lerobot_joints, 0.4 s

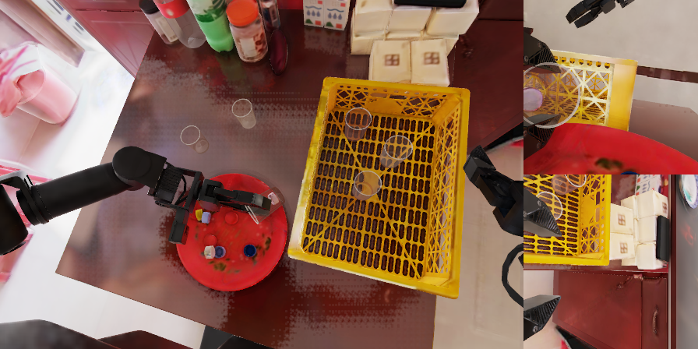R joints 12 -121 46 -129 -101 -36 -17, 418 -443 241, 79 0 -62, 0 -100 0, 70. L joints -28 39 -65 -78 -67 -44 25, 278 -46 83, 3 -98 -18, -14 17 -98, 48. Camera 189 -183 722, 25 25 -94, 23 -95 -19
{"right_j1.pos": 12.5, "right_j2.pos": -121.1, "right_j3.pos": 46.0, "right_j4.pos": -128.8, "right_j5.pos": -101.0, "right_j6.pos": -35.6, "right_j7.pos": -16.7, "right_grip.pos": 68, "left_j1.pos": -27.9, "left_j2.pos": 39.0, "left_j3.pos": -65.4, "left_j4.pos": -78.5, "left_j5.pos": -66.9, "left_j6.pos": -44.1, "left_j7.pos": 24.6, "left_grip.pos": 46}

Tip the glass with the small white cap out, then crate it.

{"right_j1.pos": 12.5, "right_j2.pos": -121.1, "right_j3.pos": 46.0, "right_j4.pos": -128.8, "right_j5.pos": -101.0, "right_j6.pos": -35.6, "right_j7.pos": -16.7, "right_grip.pos": 68, "left_j1.pos": -26.5, "left_j2.pos": 42.1, "left_j3.pos": -67.5, "left_j4.pos": -87.6, "left_j5.pos": -91.6, "left_j6.pos": -27.7, "left_j7.pos": 36.3, "left_grip.pos": 23}
